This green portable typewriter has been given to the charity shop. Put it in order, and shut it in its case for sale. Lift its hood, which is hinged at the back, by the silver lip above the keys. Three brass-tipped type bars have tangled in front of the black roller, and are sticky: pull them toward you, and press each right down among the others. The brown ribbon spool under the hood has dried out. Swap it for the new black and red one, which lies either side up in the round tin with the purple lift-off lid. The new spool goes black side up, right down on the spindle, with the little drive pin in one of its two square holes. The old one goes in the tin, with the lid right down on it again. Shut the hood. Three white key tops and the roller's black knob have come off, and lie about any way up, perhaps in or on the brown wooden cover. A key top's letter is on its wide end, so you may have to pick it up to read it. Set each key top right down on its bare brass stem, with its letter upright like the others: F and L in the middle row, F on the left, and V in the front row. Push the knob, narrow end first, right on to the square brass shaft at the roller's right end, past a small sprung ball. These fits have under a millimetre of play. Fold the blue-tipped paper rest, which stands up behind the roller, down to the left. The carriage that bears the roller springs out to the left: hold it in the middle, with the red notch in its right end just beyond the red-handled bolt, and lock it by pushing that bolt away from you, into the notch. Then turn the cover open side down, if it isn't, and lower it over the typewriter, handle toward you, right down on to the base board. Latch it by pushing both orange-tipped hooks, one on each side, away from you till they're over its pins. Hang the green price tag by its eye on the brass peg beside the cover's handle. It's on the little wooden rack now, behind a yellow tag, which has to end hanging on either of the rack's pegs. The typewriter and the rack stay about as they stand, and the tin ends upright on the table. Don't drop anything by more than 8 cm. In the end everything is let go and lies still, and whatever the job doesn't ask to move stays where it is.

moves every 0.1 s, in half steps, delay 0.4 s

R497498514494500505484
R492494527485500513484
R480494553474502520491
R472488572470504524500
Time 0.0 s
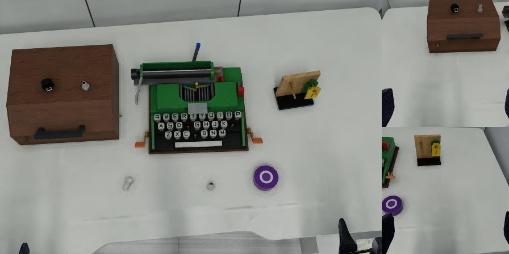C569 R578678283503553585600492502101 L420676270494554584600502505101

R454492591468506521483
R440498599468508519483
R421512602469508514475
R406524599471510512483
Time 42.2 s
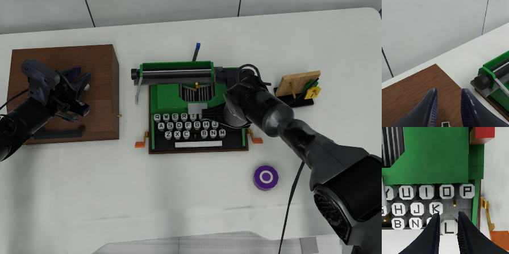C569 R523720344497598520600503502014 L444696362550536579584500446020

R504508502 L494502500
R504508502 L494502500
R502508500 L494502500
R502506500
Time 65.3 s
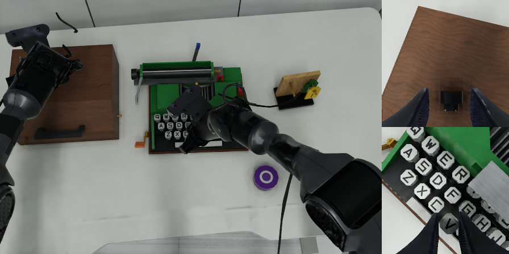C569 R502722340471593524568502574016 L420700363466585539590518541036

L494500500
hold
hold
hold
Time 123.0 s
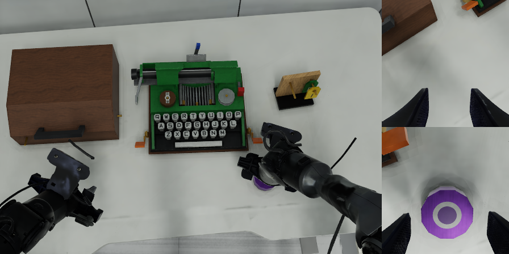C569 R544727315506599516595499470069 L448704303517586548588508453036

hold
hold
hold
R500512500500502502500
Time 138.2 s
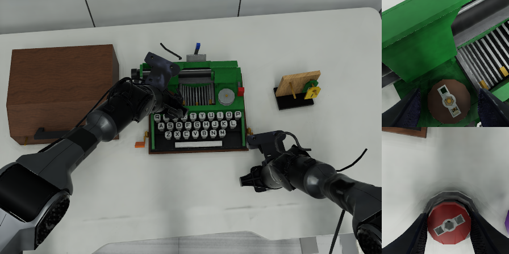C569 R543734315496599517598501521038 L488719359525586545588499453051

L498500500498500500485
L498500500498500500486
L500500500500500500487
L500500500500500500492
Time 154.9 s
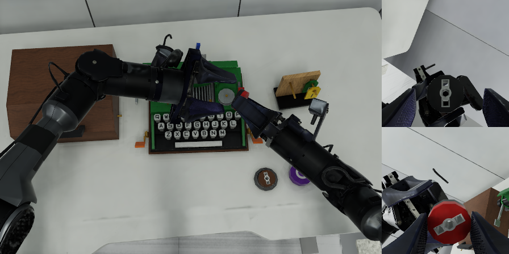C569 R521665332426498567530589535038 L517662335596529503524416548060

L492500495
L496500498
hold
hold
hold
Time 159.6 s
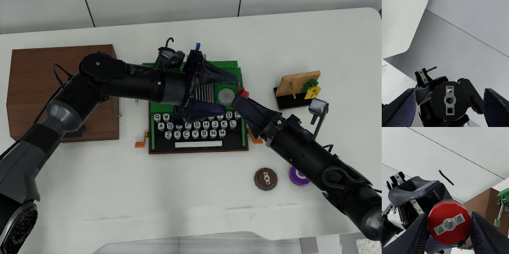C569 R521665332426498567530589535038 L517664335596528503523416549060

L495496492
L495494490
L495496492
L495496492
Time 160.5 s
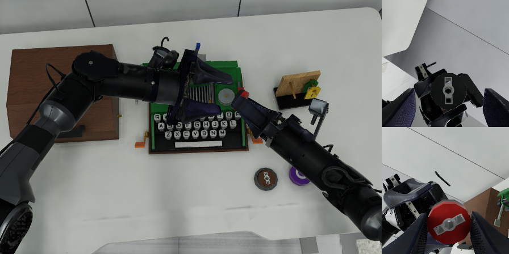C569 R521665332426498567530589535038 L515663334596527502523416548060

L516504499498500500500
L520504502
L524506502
L528506504
L527510508
L527510510
L521508510498494500500
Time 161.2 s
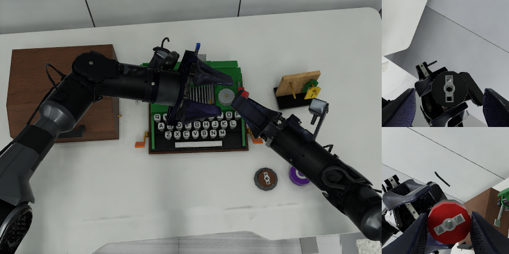C569 R521665332426498567530589535038 L516663334596527501524415548060

L517504509498494500500
L511504509
L509502509496496498492
L509502507496496498492
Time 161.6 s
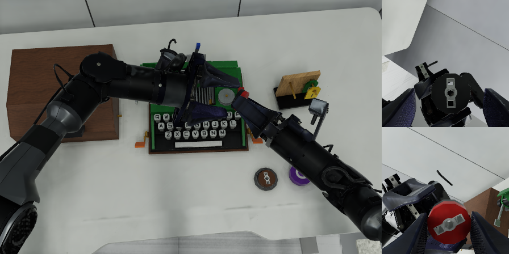C569 R521665332426498567530589535038 L518664333596528500524415547060

L509502507496496498485
L509502507496498500485
L506504504498498500485
L504500502500500500485
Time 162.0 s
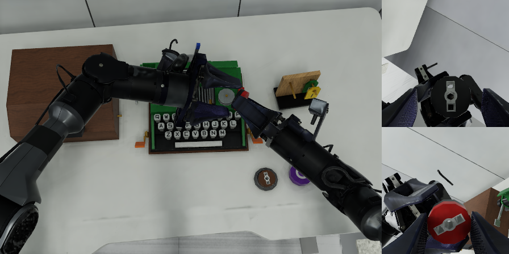C569 R521665332426498567530589535038 L519664334596528501524415547055

L502500502502500500489
L500498500500500500495
hold
hold
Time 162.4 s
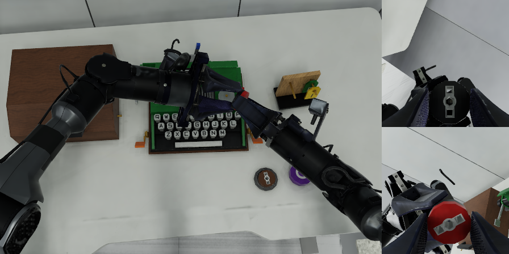C569 R521665332426498567530589535038 L520664334596528502523416549033

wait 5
L500500500502500500535
L500500500502500500535
L500500500502500500521
hold
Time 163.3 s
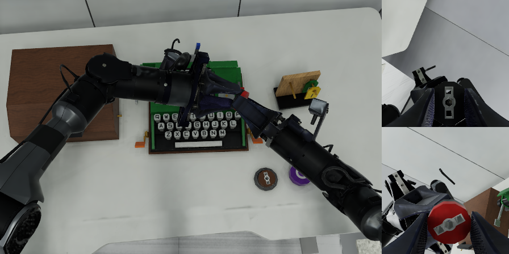C569 R521665332426498567530589535038 L520664334596528502523416550026

hold
hold
hold
L492498499
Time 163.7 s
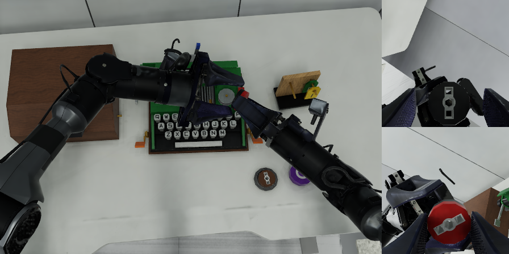C569 R521665332426498567530589535038 L520664335596528502523416550060

L484496499
L480494498
L480494498
L478496496
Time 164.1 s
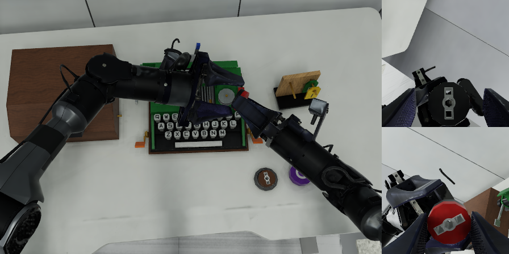C569 R521665332426498567530589535038 L520664335596528503523416549060

L476496494
L475496492
L477496492
L483500493
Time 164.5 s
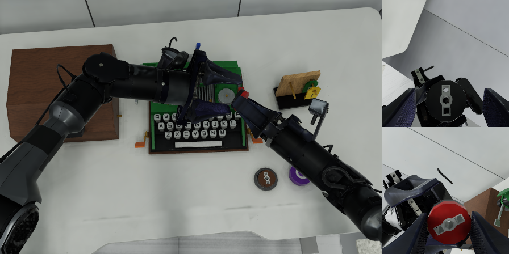C569 R521665332426498567530589535038 L519663335596527504522415548060

L487502493
L491504493
L491502493
L491502493
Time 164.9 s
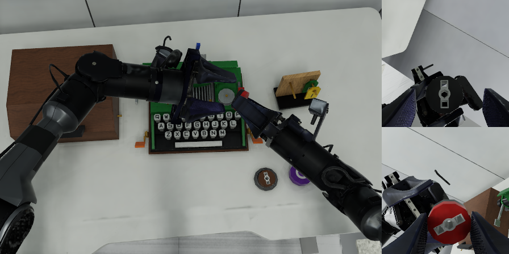C569 R521665332426498567530589535038 L517662335596527504522415549060

L491502493
L493502493
L496502496
hold
hold
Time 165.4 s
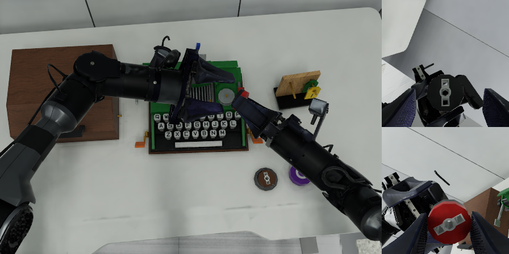C569 R521665332426498567530589535038 L516662335596527503522415549060

hold
hold
L510502499
L518504497
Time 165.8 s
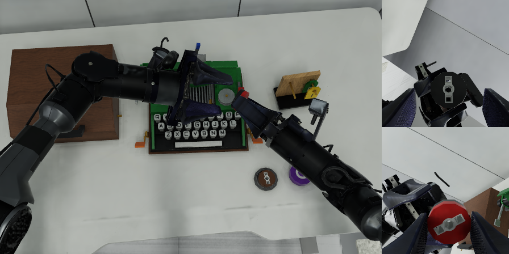C569 R521665332426498567530589535038 L515663334596527502523416549060

L524504498
L528506498
L524506502
L524506506
L523508508
L527508508
L525506510
L521504510
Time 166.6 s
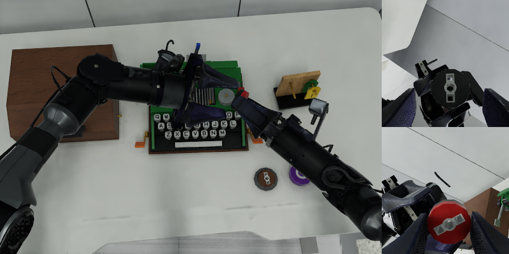C569 R521665332426498567530589535038 L518663332596528501524416548060

L515502509
L513502509498498498492
L511502509498498498492
L511502509498498498485
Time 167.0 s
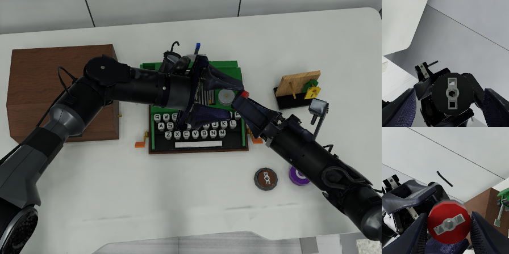C569 R521665332426498567530589535038 L520664332596528501524416548060

L509500507498498498485
L506498504498498498485
L502498502498498500485
L502500502500500500487
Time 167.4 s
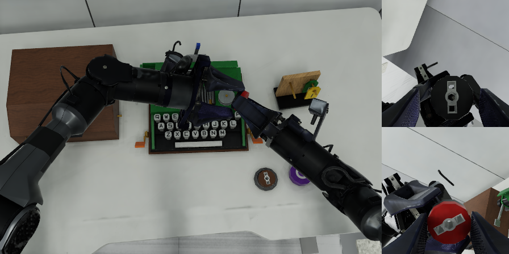C569 R521665332426498567530589535038 L521664333596528501524416548050

L502500502500500500492
L502500500500500500492
L500500500500500500492
hold
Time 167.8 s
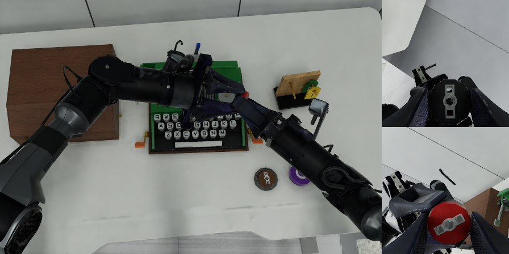C569 R521665332426498567530589535038 L521664333596527502523416548038

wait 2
R498498500500498500519
R498498500500498500519
R500498500500500500513
hold
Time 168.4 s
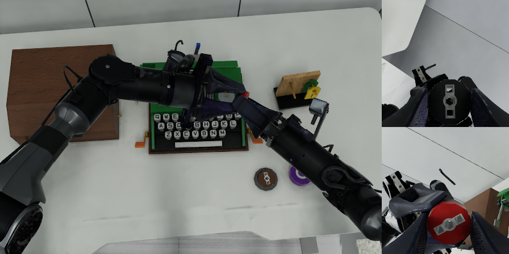C569 R521665332426498568530589535038 L522664333596527502523416548037

hold
hold
R517498487 L481500507502500502490
R534500473 L465500511504500504490
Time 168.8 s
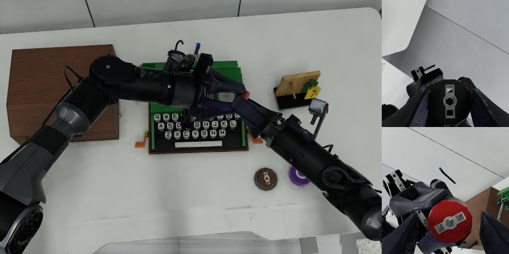C569 R520665332426498567529589535055 L522664334596527502523416549037

R547514466498506494515 L458516519511498515490
R549530464495510490515 L456530522518498528490
R548558476490520479508 L456546524529500542490
R551582486485530469500 L455554530534498551490
R561606491478536456500 L453562538538496555490
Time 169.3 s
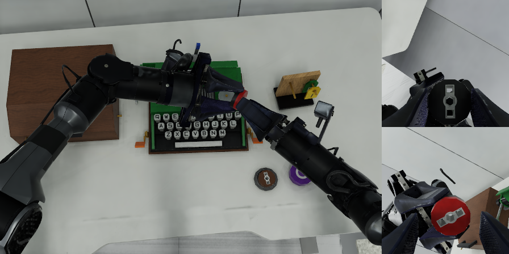C569 R523665330426498568530589535059 L520665335596528503524416549037

R569616492474538448500 L450566542539494557490
R571618490466536445500 L453566540539496559490
R571618490462532445500 L453564540541496560490
R571614488456526448500 L450562542541496560490
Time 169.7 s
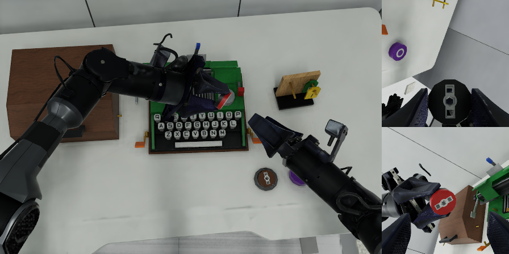C569 R531673326434510575543586527069 L514674338587548506542418538037

R570610484452522450500 L450564544541494558490
R564604483448518452500 L450566544539494557490
R559596485446516453500 L448570542539494559490
R555590486443514455500 L446574542537496559490
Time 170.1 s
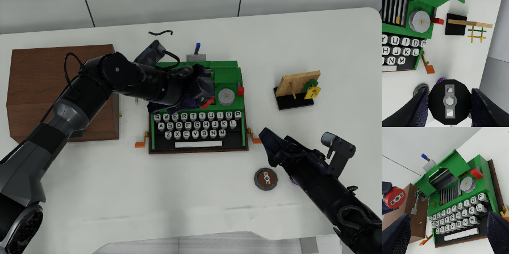C569 R542691325456540580569572503069 L507685344568571519567429522037

R555586484439514459500 L446578542537496561490
R551580484437514465500 L448574542537496559490
R548574482436514469500 L451570540537496557490
R543564483442512473500 L457558535532498549490
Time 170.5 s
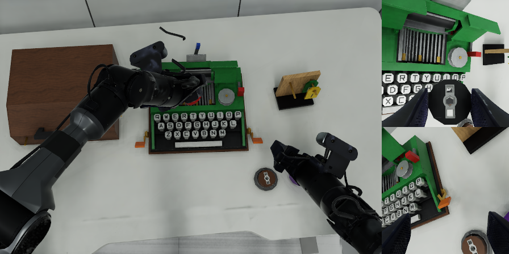C569 R552707322478569568584549478069 L500695350543582537586450510037

R541554483445512479500 L461550531529498542490
R533540487457510484500 L470536524521500532490
R525530486467508489500 L479526516516500523490
R519520488476506494500 L485516511511500517490
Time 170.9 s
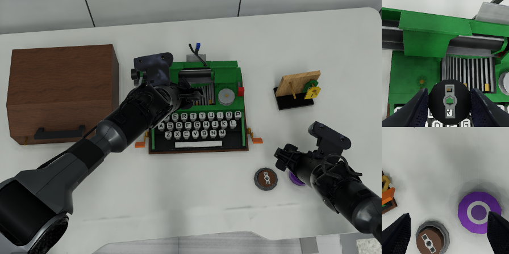C569 R559719320497591542589521459069 L492707356515583554598479505037

R515514489482506497500 L489512507509500513490
R511508491488504497500 L490510501505500508490
R509506491492502497500 L490508499503500506490
R509504491494502498500 L490506497
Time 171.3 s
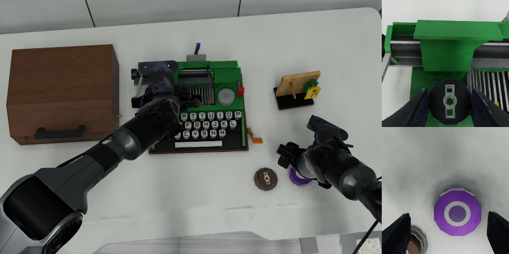C569 R563726319506597522588505452069 L488712360501578563600495504037

R507502491494502498500 L492506497
R507502493494502498500 L492504497
R507502493 L492504499
R506502495 L496502500
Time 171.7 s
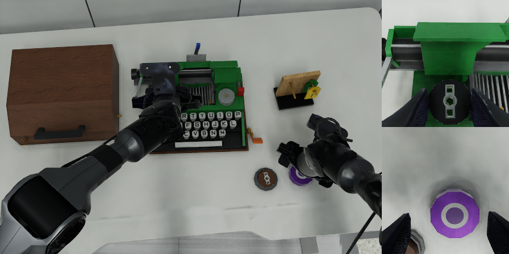C569 R563726319507598518587503451069 L488713360499576565600497505037

R504502496
hold
hold
hold
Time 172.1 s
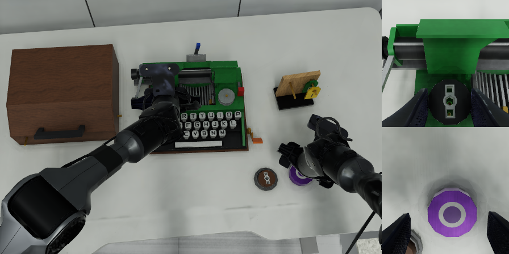C569 R564727319508598516587502451069 L487714360498576565600499504037

L500506496
L502510494
L502510496
L504504498
L504502500
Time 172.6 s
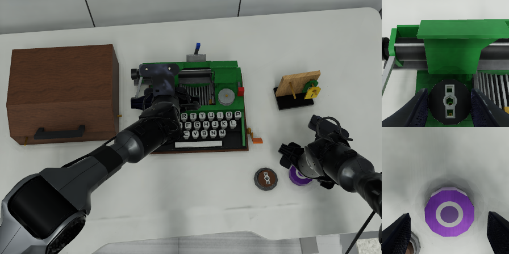C569 R564727318508598516587501451069 L487714360498576565600499504037

L504502500
L504504500
L504502500
L504502500
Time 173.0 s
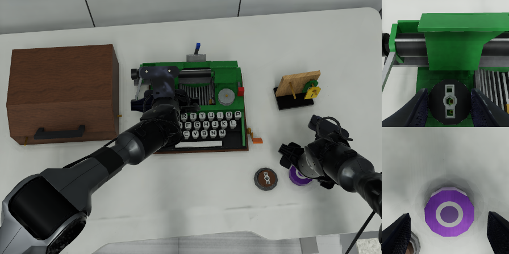C569 R564727318508598516587501451069 L487715360497576565600500505037

hold
hold
hold
hold
hold
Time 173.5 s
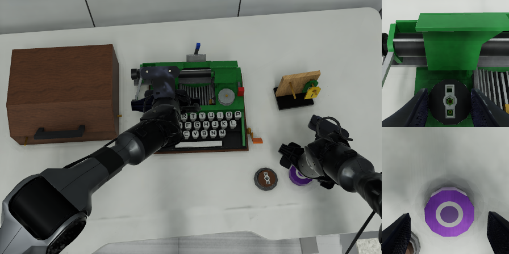C569 R564727318508598516587501451069 L487715360498576565600499504037

L500504502
L500506502
L500510502
L498510502
L496512502
L496512500
L496510500
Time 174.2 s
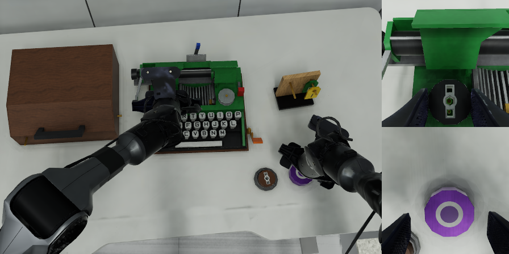C569 R564727318508598516587501451069 L487716360498576565600499504037

L496506500
L498504502
L498504502
L498502502
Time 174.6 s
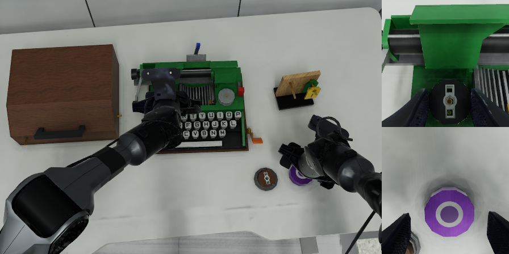C569 R564727318508598516587501451069 L487717360498576565600499504037

L498502500
hold
hold
L498504500
L498508502
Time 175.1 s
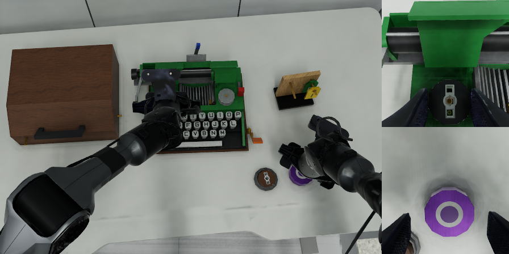C569 R564727318508598516587501451069 L487717360498576565600499504037

L498512502
L498514500
L498510500
L498504500
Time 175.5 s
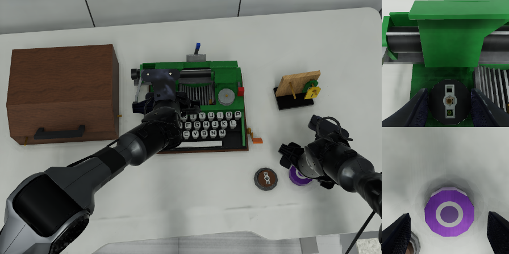C569 R564727318508598516587501451069 L487718360498576565600499504037

L498502500500500502514
L498502500498500502513
L498502500498500502509
hold
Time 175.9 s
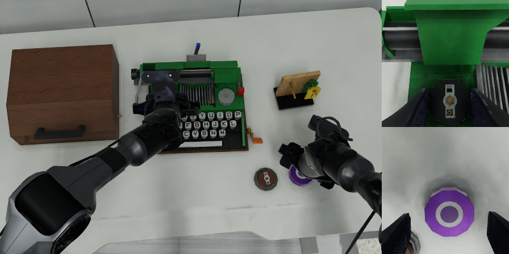C569 R564727318508598516587501451069 L487719360498576565600499504037

hold
L498496502
L498496502
L498496502
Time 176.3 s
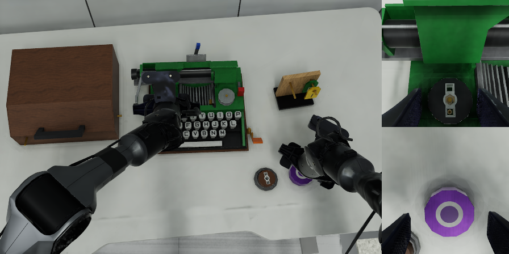C569 R564727318508598516587501451069 L487720360498576565600499504049

L500496502
L500496502
hold
hold
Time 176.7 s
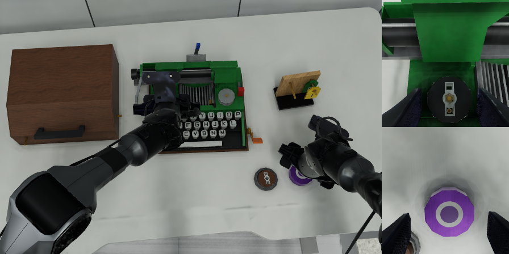C569 R564727318508598516587501451069 L487720359498576565600499503049

hold
R500514500
R500524500500498500500
R500530498
R502530498502496500500
R502526496
R502522496
R502522496
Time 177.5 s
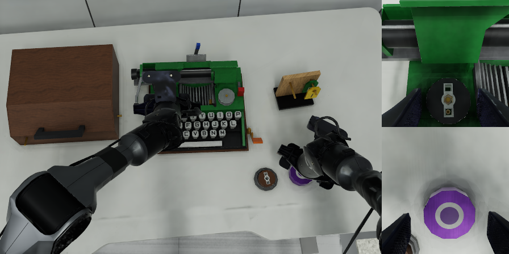C569 R564729318508599515587500451069 L488720360499576565600499503049

R502522496
R502522496
R502514496
R502510496
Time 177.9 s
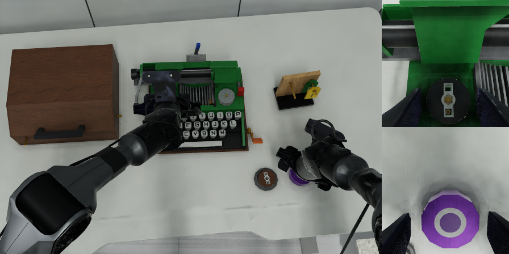C569 R564732318508599515588501453069 L488720360499576565600499503049

R502506494
R502504494
R502504494
R502504494
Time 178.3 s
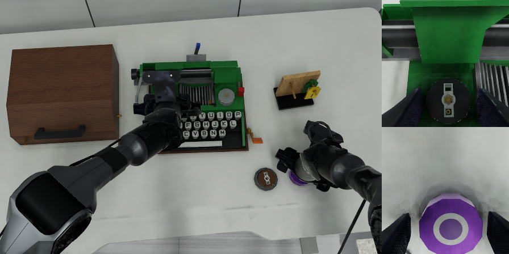C569 R564735318508598516588501453069 L487720360499576565600499503049

R502504496
hold
hold
hold
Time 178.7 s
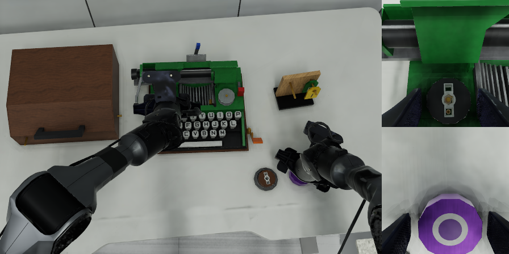C569 R564735318508598516588501453069 L487720360498576565600499503049

R500500500498500502492
R500500500498500500492
R498500500500500500485
R498498500500500500485
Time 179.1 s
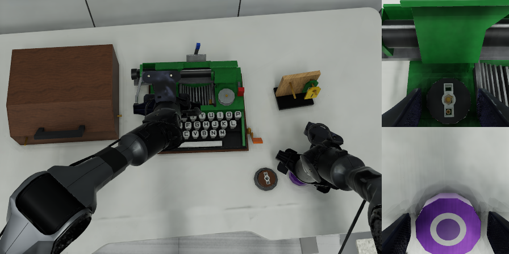C569 R565735318508598516588501452069 L487720360498576565600499503049

R498498500500500500486
R500498500500500500490
R500498500500500500492
R500498500500500500492
